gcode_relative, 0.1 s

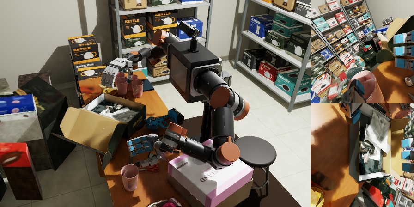R 393 -313 251, 5 15 -99, -98 -17 -7, 126, tips -101 -37 149, -153 -186 136, -124 -204 134, -97 -224 130. L 497 370 169, 98 1 -20, -1 -100 -7, 101, tips -102 48 144, -134 170 142, -102 181 142, -73 195 139. Camera 786 1472 1305, -28 -78 -56, -94 34 0

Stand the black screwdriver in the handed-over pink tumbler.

T1 G91 G1 X0.0 Y0.0 Z0.0 A0.0 B0.0 C0.0 S128.2
T2 G91 G1 X-19.3 Y-17.3 Z-3.4 A-2.8 B2.6 C0.0 S89.3
T2 M100 (thumb) 0.2 1.4 -0.5
T2 M100 (index) 2.1 -3.2 0.4
T2 M100 (middle) 2.1 -3.5 0.2
T2 M100 (ring) 2.1 -3.9 0.1
